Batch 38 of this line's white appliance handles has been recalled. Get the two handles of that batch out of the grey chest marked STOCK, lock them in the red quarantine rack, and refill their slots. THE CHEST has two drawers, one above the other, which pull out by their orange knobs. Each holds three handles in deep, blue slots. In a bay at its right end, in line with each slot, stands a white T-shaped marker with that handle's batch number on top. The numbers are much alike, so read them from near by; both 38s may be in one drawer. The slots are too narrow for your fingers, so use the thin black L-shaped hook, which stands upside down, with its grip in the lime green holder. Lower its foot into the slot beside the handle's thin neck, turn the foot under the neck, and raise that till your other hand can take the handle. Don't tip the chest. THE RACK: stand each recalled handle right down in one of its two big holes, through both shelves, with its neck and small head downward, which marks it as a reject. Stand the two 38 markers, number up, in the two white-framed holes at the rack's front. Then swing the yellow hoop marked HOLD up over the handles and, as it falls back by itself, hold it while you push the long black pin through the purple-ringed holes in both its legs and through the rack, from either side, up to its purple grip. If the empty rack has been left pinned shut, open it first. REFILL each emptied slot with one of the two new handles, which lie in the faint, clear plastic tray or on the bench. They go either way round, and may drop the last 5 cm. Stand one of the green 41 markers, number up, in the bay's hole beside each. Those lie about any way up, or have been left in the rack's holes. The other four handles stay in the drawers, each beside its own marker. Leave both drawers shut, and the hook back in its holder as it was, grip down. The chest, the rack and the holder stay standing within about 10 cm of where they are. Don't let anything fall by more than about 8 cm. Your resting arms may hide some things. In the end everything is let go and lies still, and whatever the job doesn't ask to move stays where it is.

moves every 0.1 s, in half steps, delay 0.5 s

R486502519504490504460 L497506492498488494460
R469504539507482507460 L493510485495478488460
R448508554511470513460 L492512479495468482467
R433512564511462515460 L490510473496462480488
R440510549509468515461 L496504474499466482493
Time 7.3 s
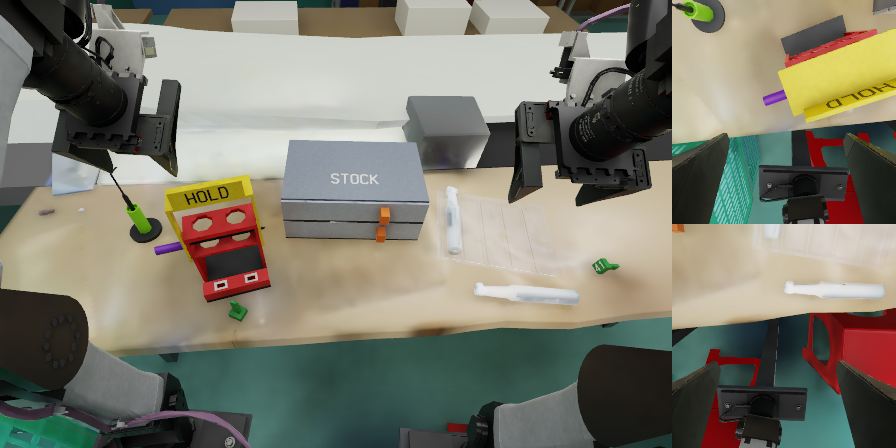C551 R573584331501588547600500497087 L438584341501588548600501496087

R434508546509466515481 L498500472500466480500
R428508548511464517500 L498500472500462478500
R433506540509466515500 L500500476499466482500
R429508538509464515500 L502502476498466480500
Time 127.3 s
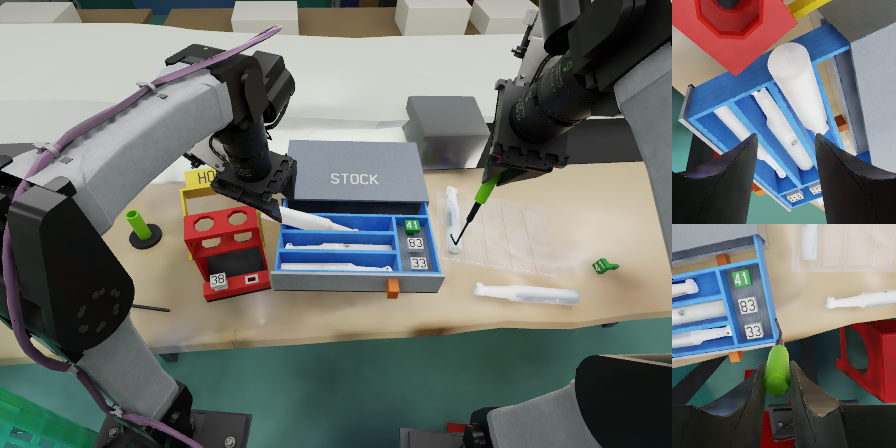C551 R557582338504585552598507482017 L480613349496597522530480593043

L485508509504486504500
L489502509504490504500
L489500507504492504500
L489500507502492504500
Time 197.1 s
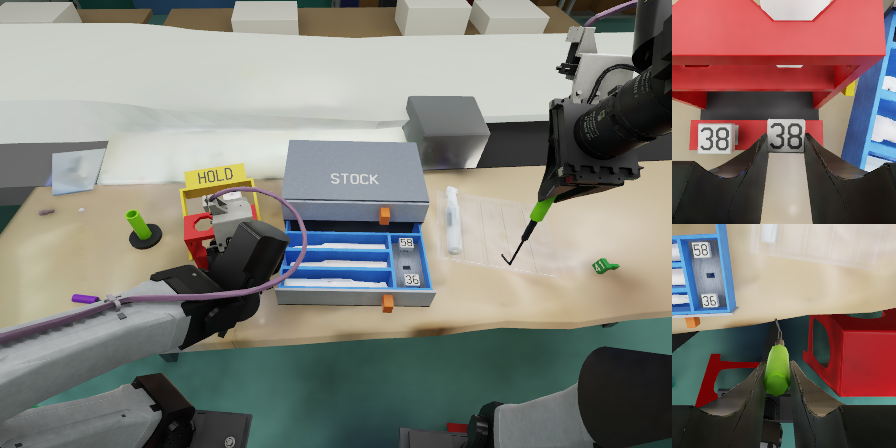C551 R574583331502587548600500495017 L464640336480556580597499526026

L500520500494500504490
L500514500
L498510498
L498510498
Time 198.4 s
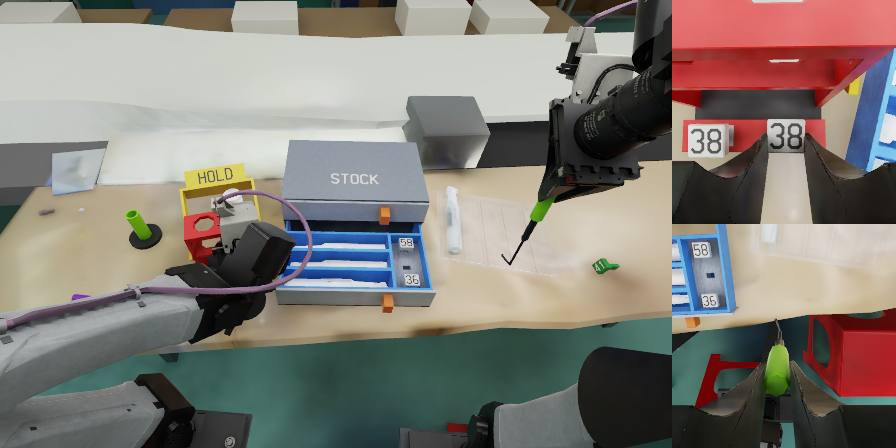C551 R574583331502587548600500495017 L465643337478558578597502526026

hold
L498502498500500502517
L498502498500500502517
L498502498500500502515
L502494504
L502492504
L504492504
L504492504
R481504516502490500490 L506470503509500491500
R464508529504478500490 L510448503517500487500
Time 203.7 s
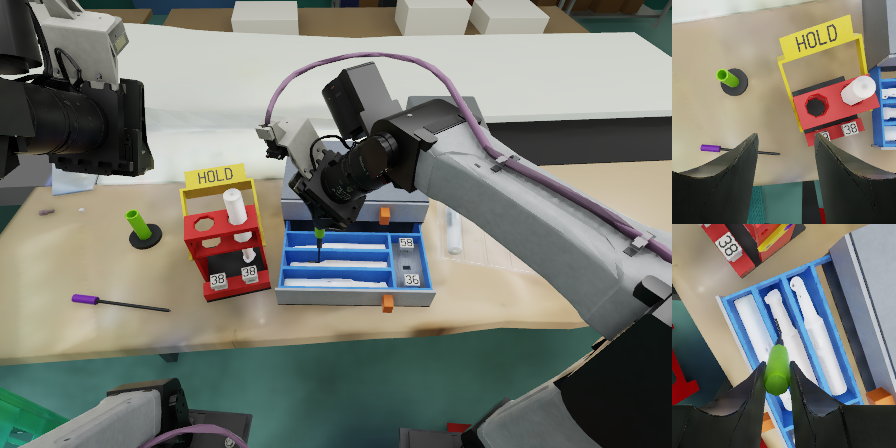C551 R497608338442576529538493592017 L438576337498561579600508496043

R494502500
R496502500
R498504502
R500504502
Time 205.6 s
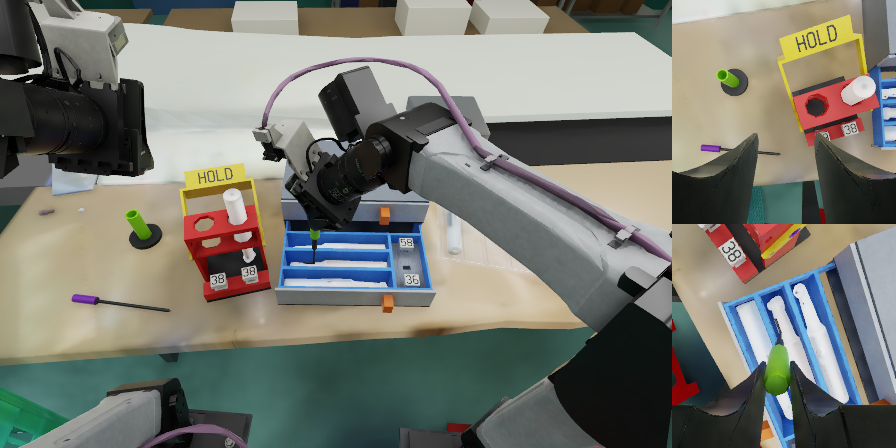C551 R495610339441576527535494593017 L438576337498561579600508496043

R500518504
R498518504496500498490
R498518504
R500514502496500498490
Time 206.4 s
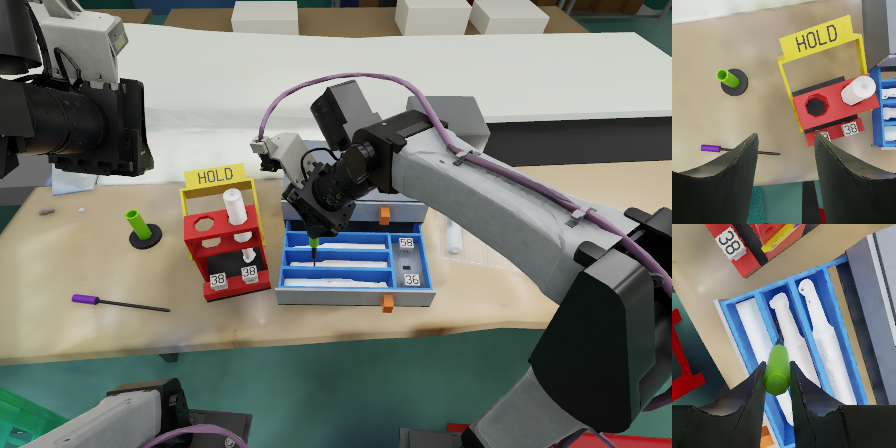C551 R494616340443579522534498594017 L438576337498561579600508496043

R500512504496500498490
R500510504
R500506502
R500506502
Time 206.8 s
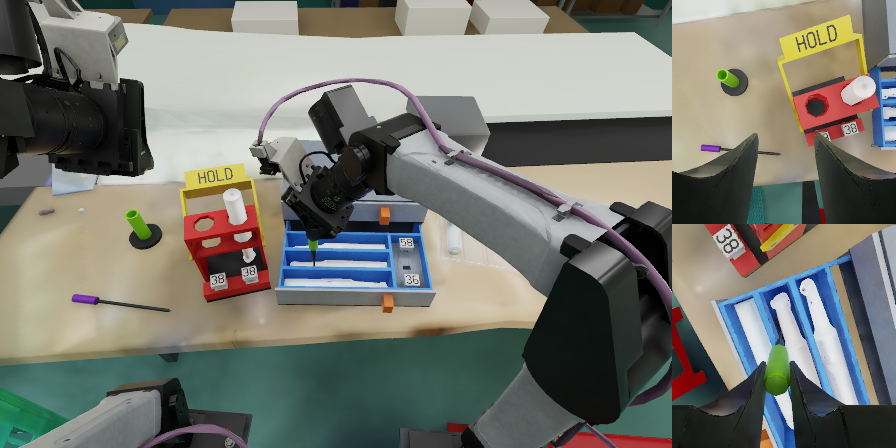C551 R494619340444580520534500594017 L438576337498561579600508496043

R500506502
R500506502
R500506502
R500506502
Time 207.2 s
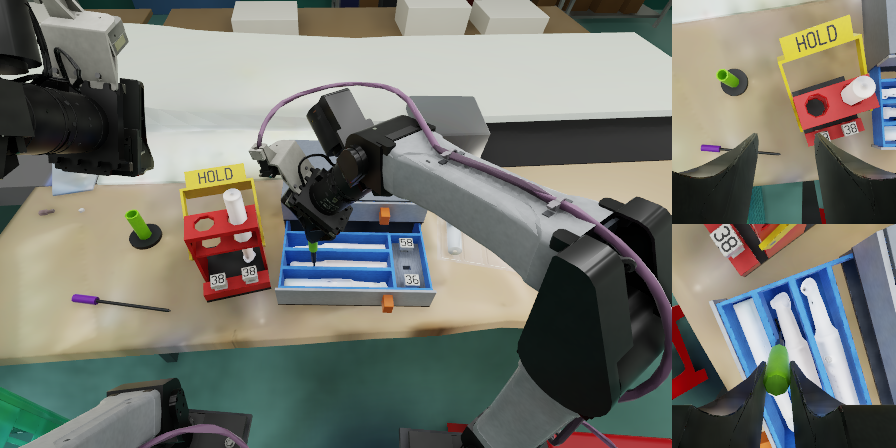C551 R493620341444581520534500594017 L438576337498561579600508496043

R500506502
R502506502
R502506502
R502506500
R502506500
R502506500
R500506498
R502498498500512502490
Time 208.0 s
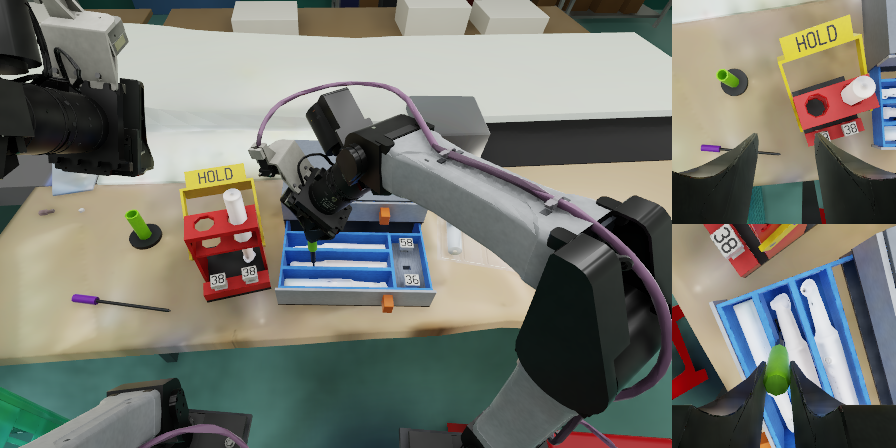C551 R493620341444581520534500594017 L438576337498561579600508496043

R506492498502524504490
R512494499502540504490
R518496495502550502490
R516496495502554500490
R516498495502558500490
R516498495502560500490
R516498495500560500490
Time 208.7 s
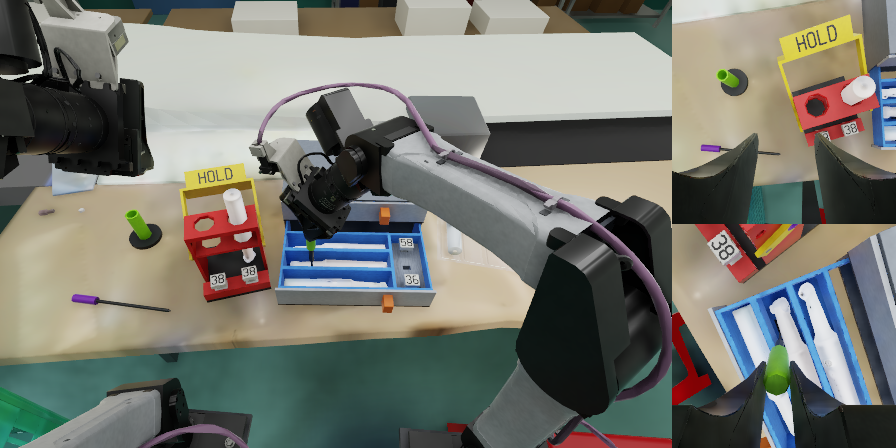C551 R493620342444579522538501592017 L438576337498561579600508496043

R508492503500562500490
R503486510502562502490
R503486510502562504490
R503486508502562504490
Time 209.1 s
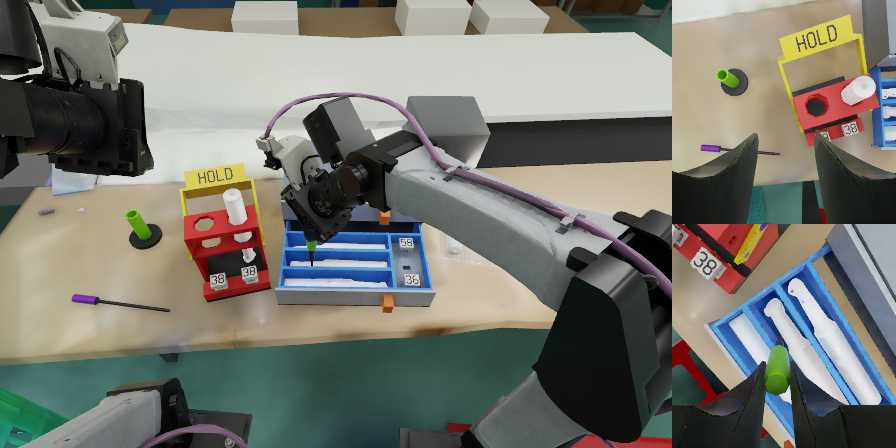C551 R493620342450578537561501579017 L438576337498561579600508496043

R503486508502562504490
R501486508502564506490
R501486508502564506490
R500488506504562506490
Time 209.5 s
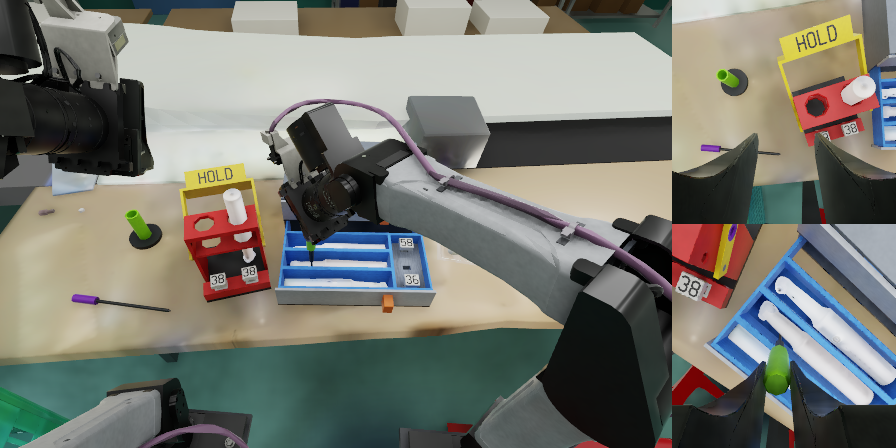C551 R493620342461579547578500563017 L438576337498561579600508496043

R500488506505562508490
R500488506505562508490
R499488506505562508490
R499490506506562505490
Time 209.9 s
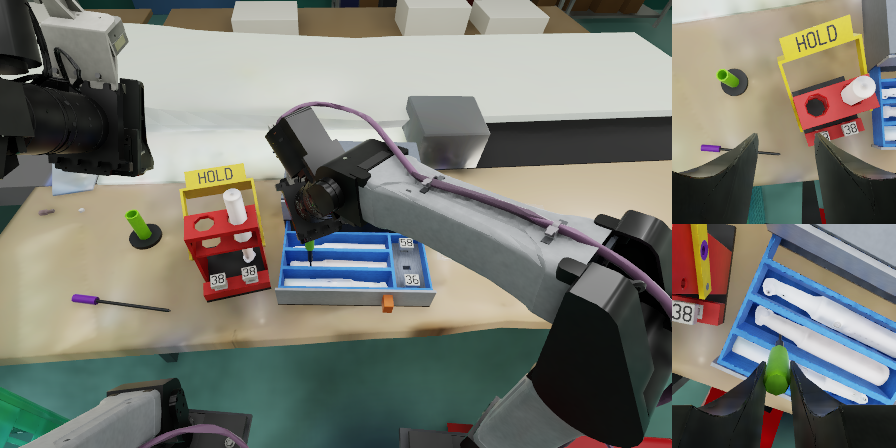C551 R493620343475580555592501540017 L438576337498561579600508496043

R499490506508558505490
R497490508508554505490
R514482505509542509490 L508512499503508508500
R530474503507530513490 L518522499507516515500
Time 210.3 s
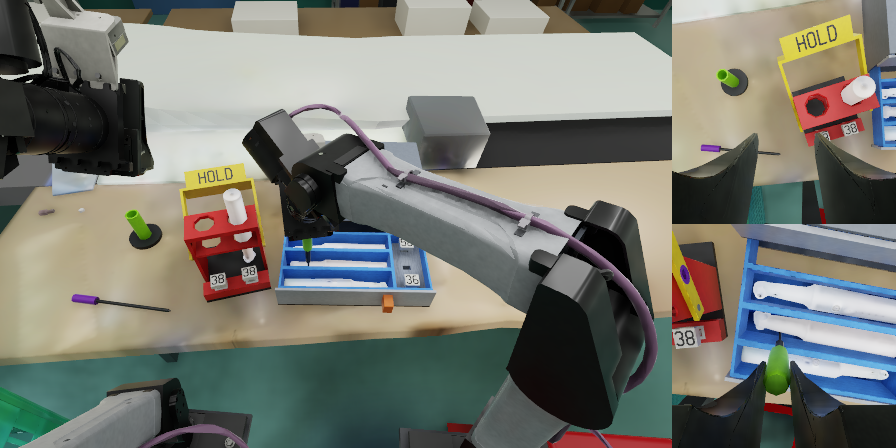C551 R492620343493581558599501510017 L438576337498561579600508496043

R536464501507522515490 L528536498510526525500
R538454499506518520490 L534550497509532531500
R542444499506516524490 L532556497507534536500
R544436496508514527490 L530558498507534538500
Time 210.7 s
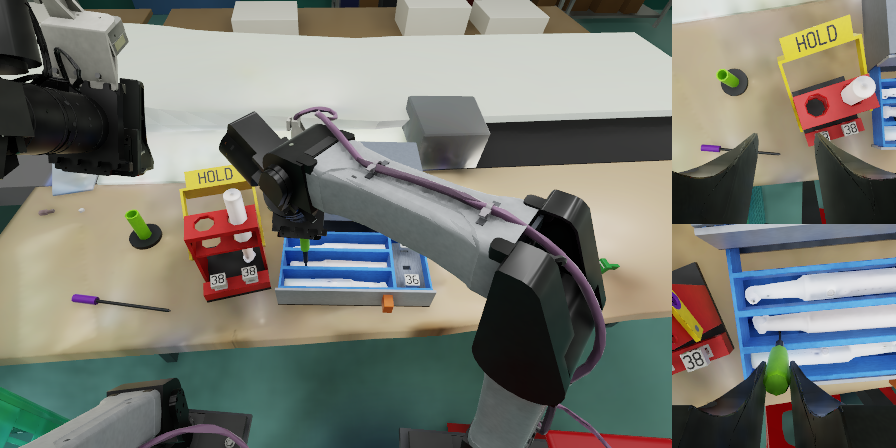C551 R492620342507581558599501487017 L438576337498560580600509496043

R544432494508514529490 L530558498507534540500
R542432495508514529490 L532558497507534540500
R540436495509514531490 L530558500509534539500
R542438495509514531490 L530556500509534539500
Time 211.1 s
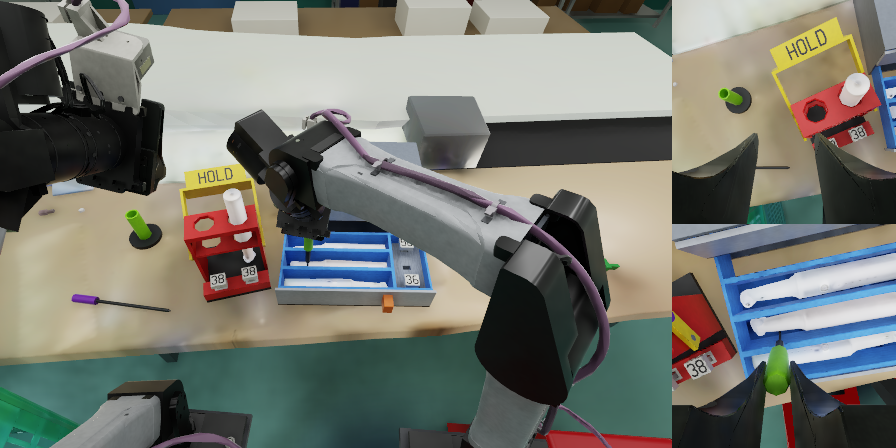C551 R495620343507582556598506479017 L443579337503553585597520484043

R537442485514512529490 L532558497509534539500
R532446475522512526490 L534556497511534539500
R530450469526512524490 L532560499509534541500
R532454469528514522490 L532558497509534541500
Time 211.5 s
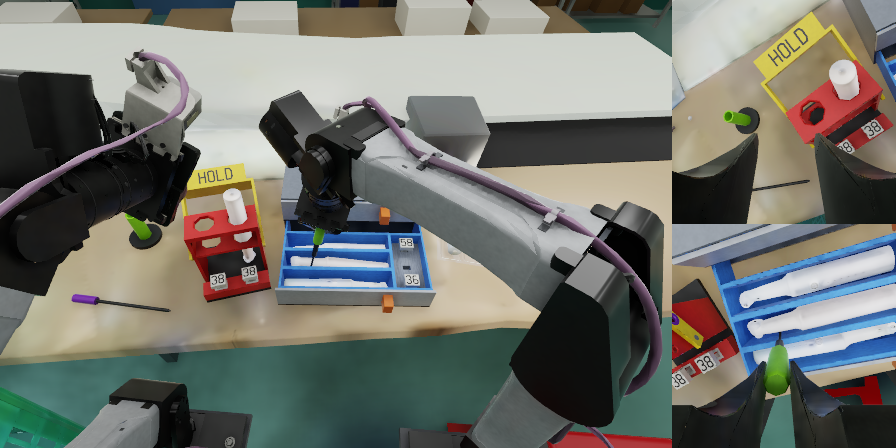C551 R500615343500584555595517473017 L449586336510547587587539469043

R526468480519512514490 L532556497511534541500
R521480490513510507490 L534556497511536541500
R514482499508508501490 L534558497511536541500
R514480499508508501490 L536558497513536541500
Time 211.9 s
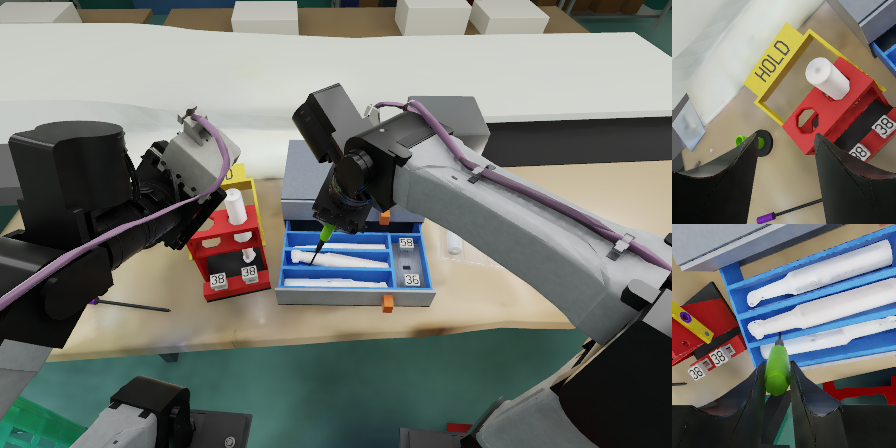C551 R504611341493581558591530470017 L454592335519541589572556459043

R514478499510508501490 L538558495513538539500
R514478501510508501490 L540558495513538539500
R514478499510506501490 L542558495513538539500
R514478499510506501490 L546558492511540539500
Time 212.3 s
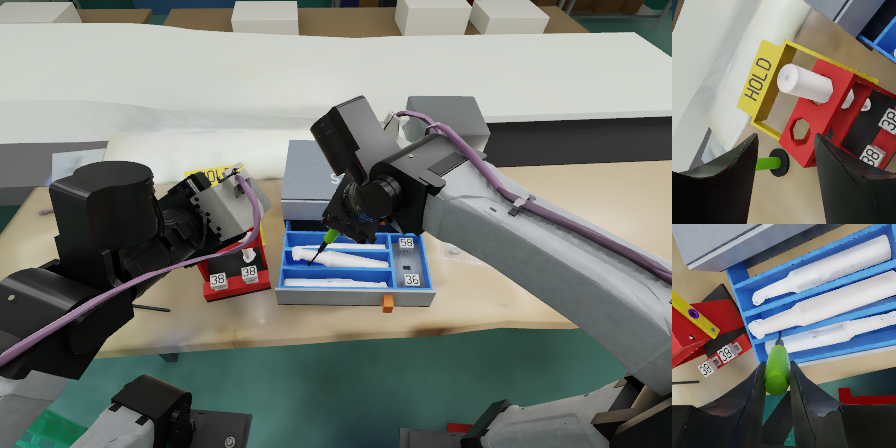C551 R506610338489577562588537469017 L459598334527539588551572453043

R514478499510506501490 L545560490511542539500
R510480501508504501490 L547558490513542539500
R506486501506504500490 L547558490513542539500
R502494502 L549560490513544539500
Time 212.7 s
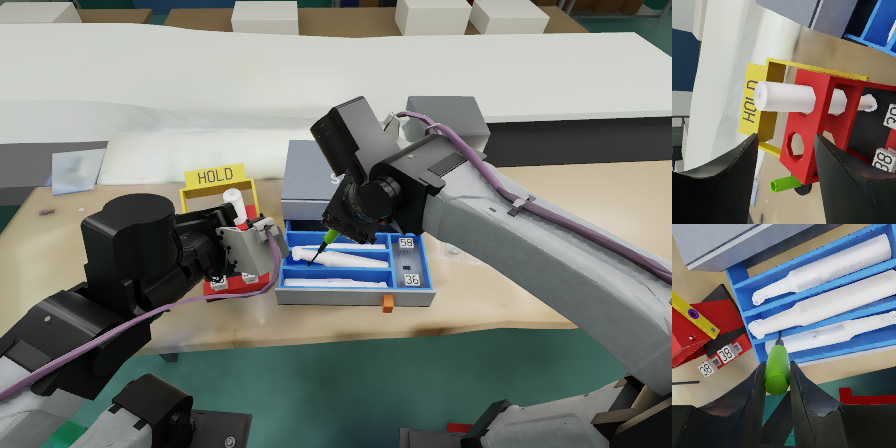C551 R506610338490578562587537468017 L465606334536537586526585453043

L547560488513544537500
L549562486511544539500
L551564490509542535500
L550562496509536531500
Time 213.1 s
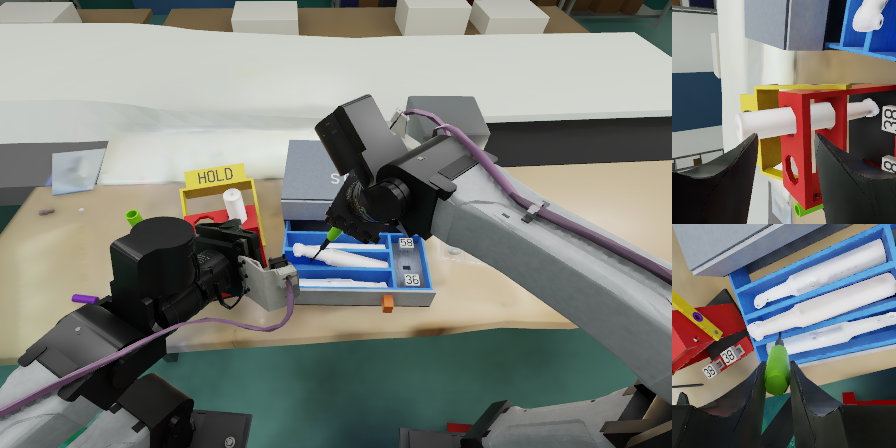C551 R508608338490576565586539468017 L470612333543538582503590457043

L544562496504530528500
L531554491500524520500
L526544494497516512500
L524536498499512506500
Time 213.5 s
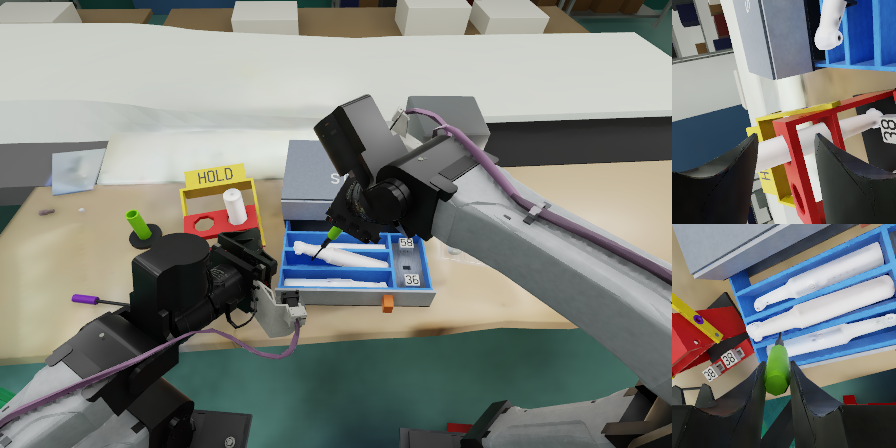C551 R508608338491575566586538467017 L475617333550539577480592467043

L522538500495510506500
L520544498493508507500
L520540498494508504500
L520538496494508502500
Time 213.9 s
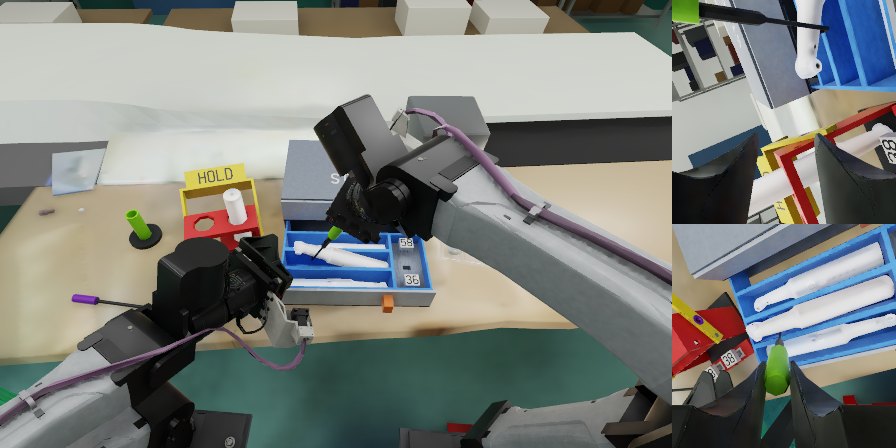C551 R508608338491575566586538467017 L480622334554542573465590475043

L516538495492508503500
L513536491492508503500
L511530487494506502500
L509528487494506502500
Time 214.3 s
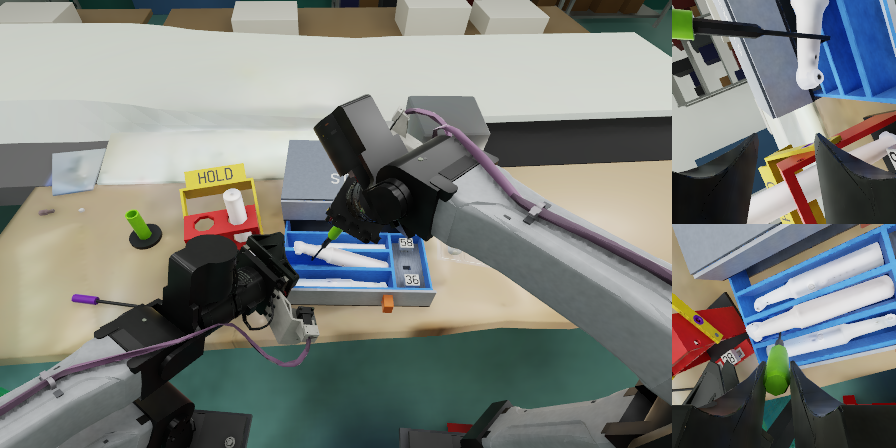C551 R508608338491575566586538467017 L482624336555542572463590476043

L509526487494506502500
L507526487494506502500
L507522489496504500500
L507514491
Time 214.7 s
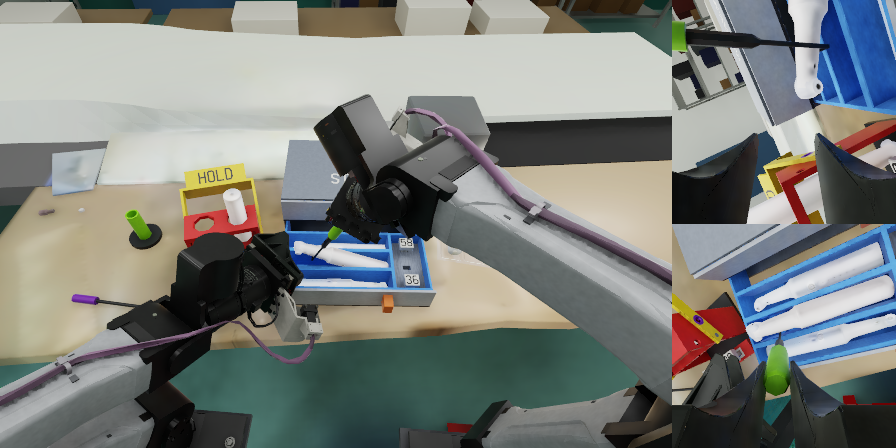C551 R508608338491575566586538467017 L483625337555542572462589476043

L504508496
hold
hold
hold
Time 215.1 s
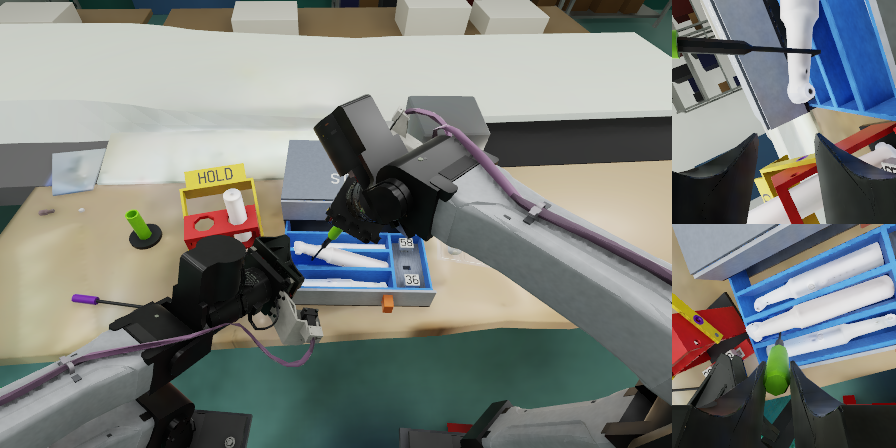C551 R508608338491575566586538467017 L484627336556544570461589476043

L504508506
L509516513
L518506523500500496500
L525494530501500494500
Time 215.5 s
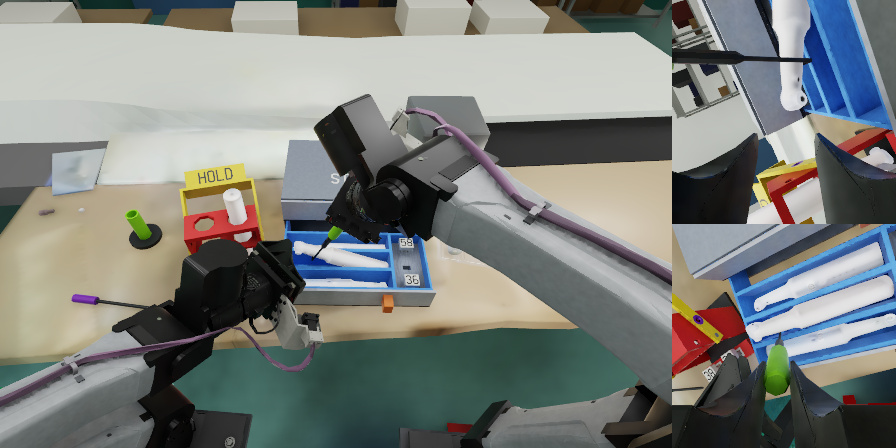C551 R508608338492575566586538467017 L485628336557544569461589476043

L525492532503500494500
L525490532
L527488532
L527486530
L522476526504500496500
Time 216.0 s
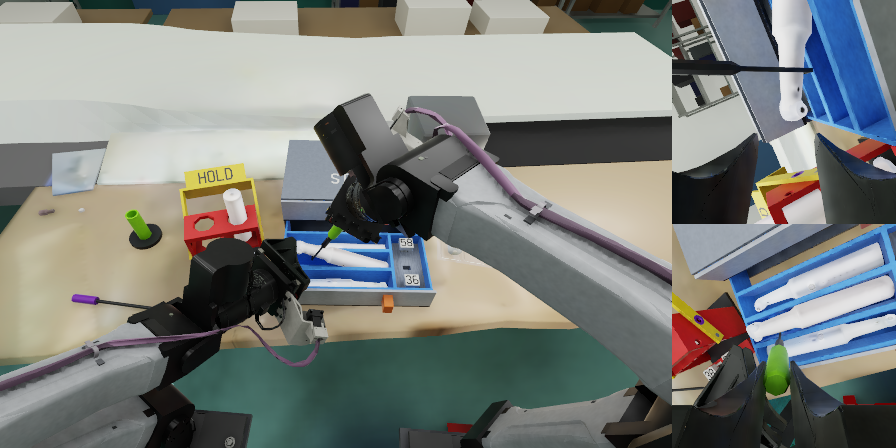C551 R508607338491575566586539467017 L487630339557544570461589476043

L514478519
L509478513504498496500
L505484508
L502488506502498498500
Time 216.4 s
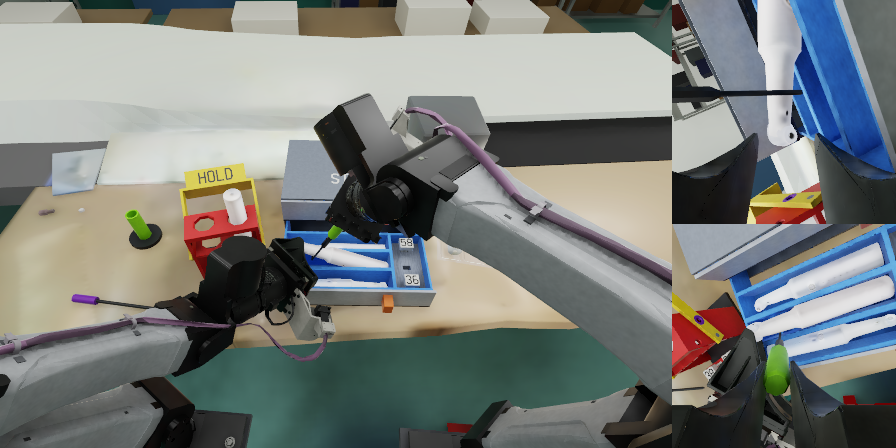C551 R508607338491575566586539467017 L489634342557545569461589475043

L500494504
L500498502500498498500
hold
hold
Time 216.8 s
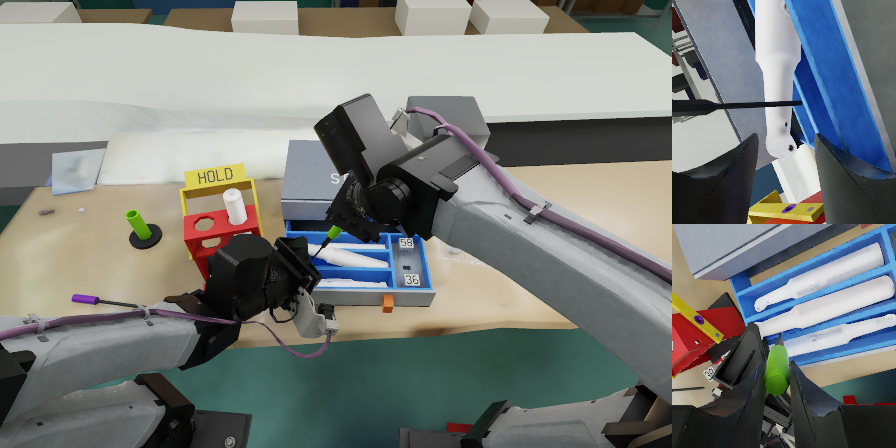C551 R508607338491575566586539467017 L490635343557545568461588475043

hold
hold
L500500500498498500460
L500498500500498500460
L498500502500498500478
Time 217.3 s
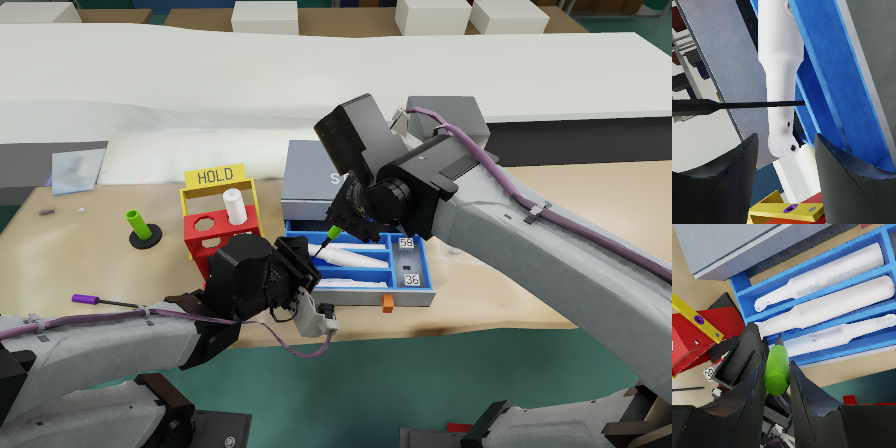C551 R508607338491575566586539467017 L491635343558545569461589475043

L498500502500498502479
L498500502500500502478
R501498490502500502490
R500498480504500504490
R501498464
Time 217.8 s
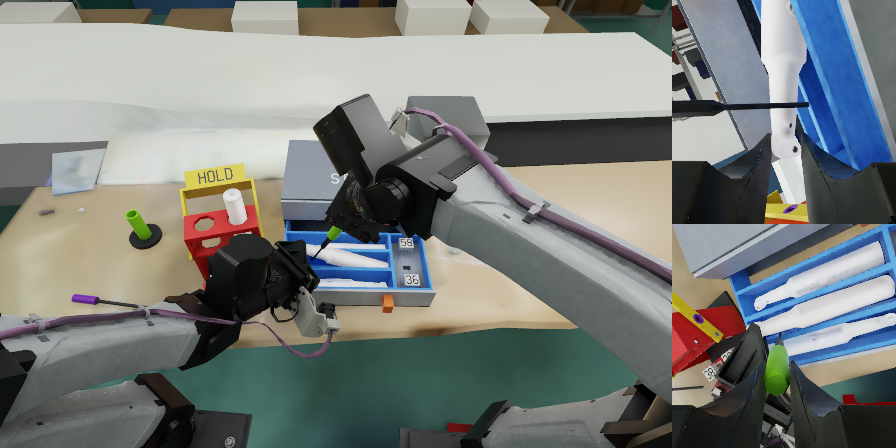C551 R508608338491575565586538468017 L491635343558544569462589475022

R506498449
R516480452
R527460458496498502490
R557452467496498498490
R584442475497496492490 L498506500
R593442484501496490490 L496514498494496500481
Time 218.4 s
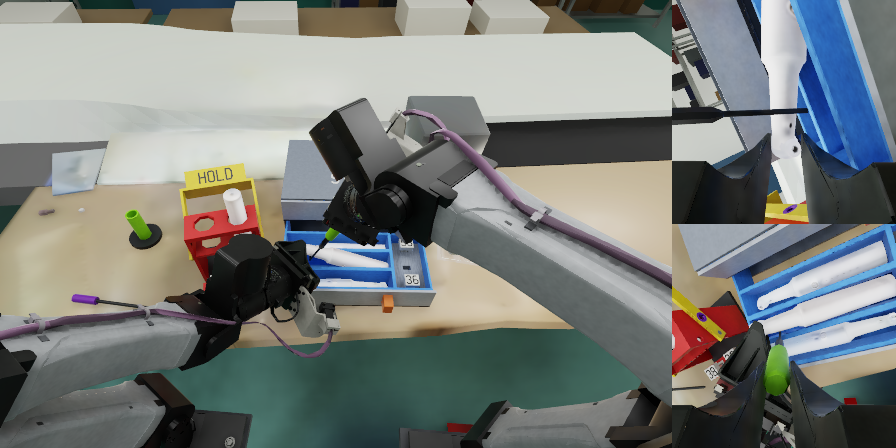C551 R507607336492573568586540468017 L491635343558544569462589475022

R611442485505496484490 L490518499492494501481
R626444490506498479490 L484528497490492503482
R604454497505494484490 L488522495492496503482
R594480492495490482490 L488494501498500500482
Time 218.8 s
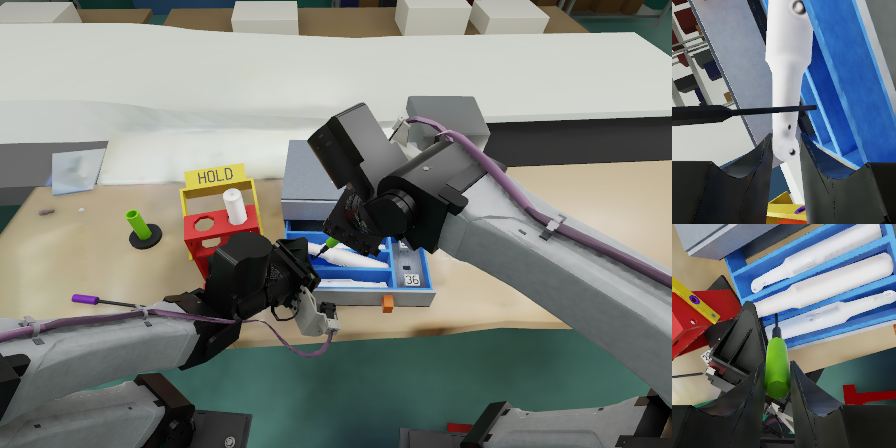C551 R508606332489578562585539466017 L493631343560541569462590480020

R583486487491486485490 L482472505500500496490
R581480485491486489490 L483444513507502491490
R579476483491486491490 L494444519501502490490
R577476484493484493490 L504448522493502489490
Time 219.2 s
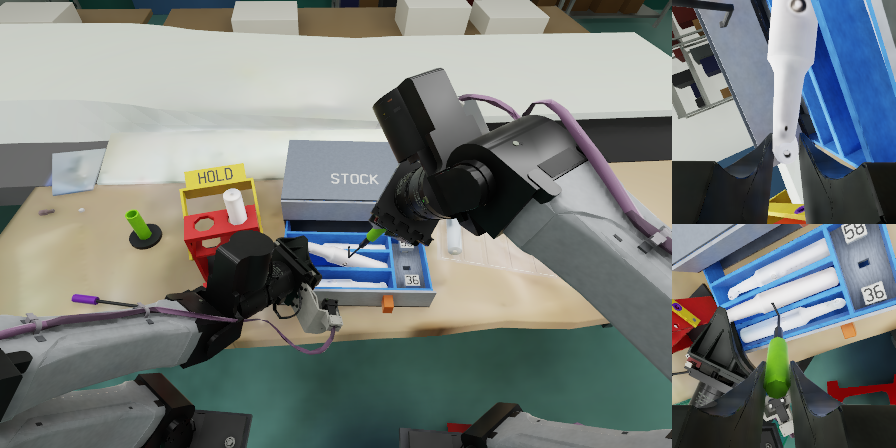C551 R524598330495578562587534465017 L492633344558542570463590476019

R575478484493484493490 L510452523487502487490
R545486486494484495490 L512452519495502484490
R543486486494484495490 L514450521495500482490
R555488487492486495490 L516448521490500481490
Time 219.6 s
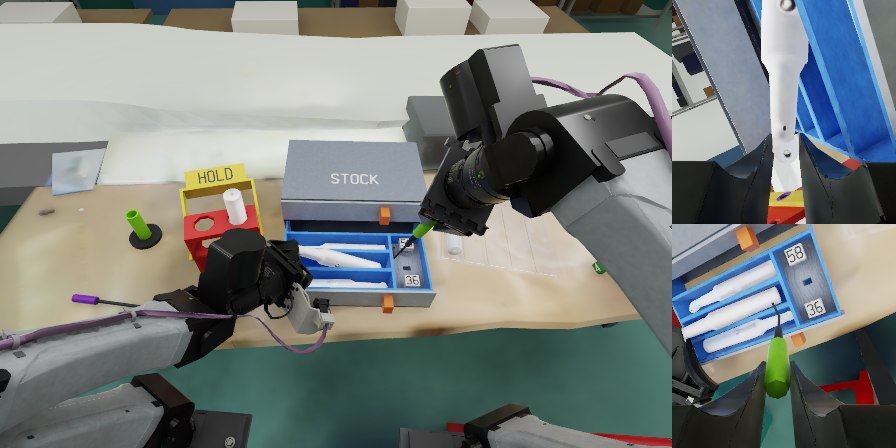C551 R541595330503581558590524463017 L487635343555548568462587469019

R573486490489488493490 L516446523488498481490
R546494492492486497490 L518444523496500480490
R544494494492484497490 L520442522496500480490
R553492492492484495490 L520440524492500479490
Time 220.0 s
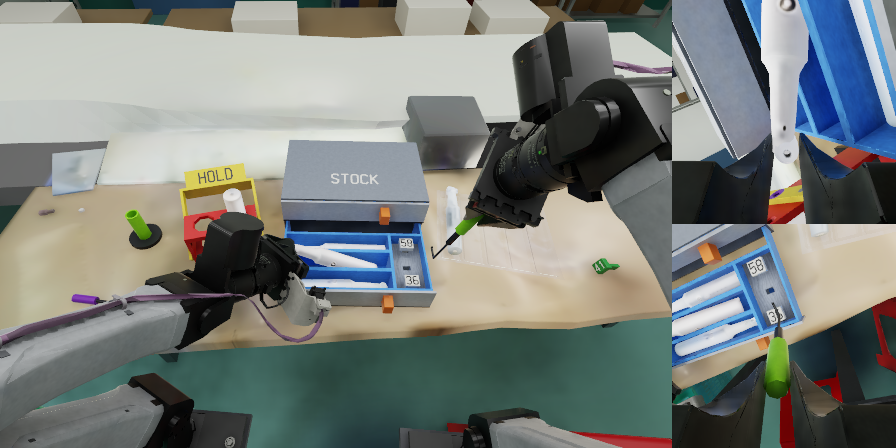C551 R553591329506582556592518464017 L485635344554556563463583458019

R572486492491488493490 L520438526490500477490
R573486490489486493490 L520438526488500475490
R572486492489484493490 L520438524488500475490
R564488495492484495490 L522438524490500477490
